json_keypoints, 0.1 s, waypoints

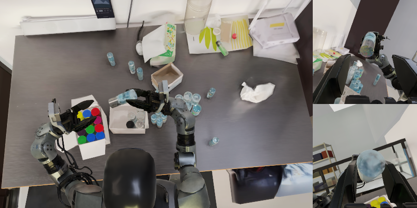R 301 30 293, 11 87 49, 94 7 -34, 31. L 266 146 273, 33 -90 30, -91 -22 36, 60. Camera 39 -44 1050, 30 -1 -96, -4 -100 0
{"right": {"points": [287.1, -74.4, 234.8, 276.7, 27.8, 301.8, 324.5, 31.4, 284.4]}, "left": {"points": [226.1, 253.6, 237.4, 229.7, 137.4, 287.5, 302.5, 154.8, 258.4]}}

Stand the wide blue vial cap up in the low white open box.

{"right": {"points": [282.3, -63.8, 226.5, 280.7, 26.0, 308.7, 318.5, 30.2, 294.8]}, "left": {"points": [250.3, 235.8, 232.6, 240.8, 123.3, 289.7, 315.6, 131.5, 262.1]}}
